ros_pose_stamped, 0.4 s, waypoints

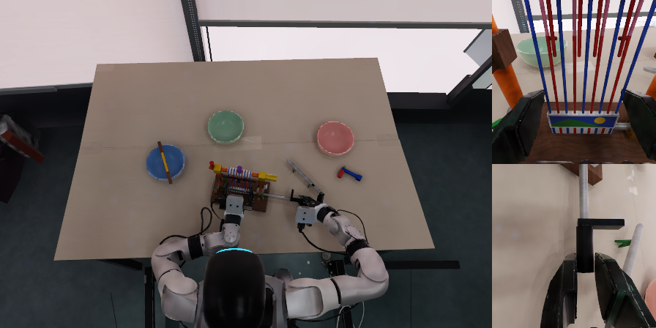R 305 -197 34, 61 51 -61, 75 -14 64, 14. L 334 7 92, 97 -19 -15, -19 -98 -1, 69. Camera -1 -8 1077, 39 -1 -92, -1 -100 0
right_pose: {position: {x: 0.3055, y: -0.1972, z: 0.0339}, orientation: {x: 0.614, y: 0.654, z: 0.439, w: 0.055}}
right_gripper: {position: 0.0140}
left_pose: {position: {x: 0.3345, y: 0.0069, z: 0.0916}, orientation: {x: 0.755, y: -0.075, z: 0.649, w: 0.058}}
left_gripper: {position: 0.0693}

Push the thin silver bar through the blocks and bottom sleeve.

right_pose: {position: {x: 0.3080, y: -0.1853, z: 0.0349}, orientation: {x: 0.612, y: 0.654, z: 0.441, w: 0.057}}
right_gripper: {position: 0.0000}
left_gripper: {position: 0.0811}
